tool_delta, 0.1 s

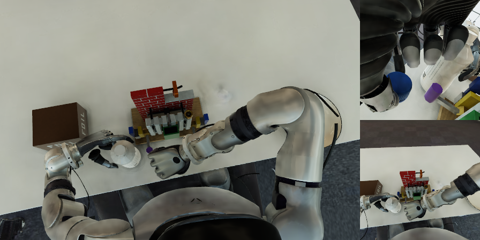R -31 637 68, -9 98 20, 85 -3 53, 29, tips -6 -70 137, -7 -113 137, 3 -76 82, 19 -75 79, 34 -83 75. L -161 652 92, 72 57 -38, 54 -13 83, 68, tips -16 58 136, -16 140 130, 1 81 78, 15 83 79, 31 83 74. Camera 718, 0 96 28, 100 0 0

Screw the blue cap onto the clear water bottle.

R509483450502498497486t500500500 L500500500500500500504t500500500i500500500
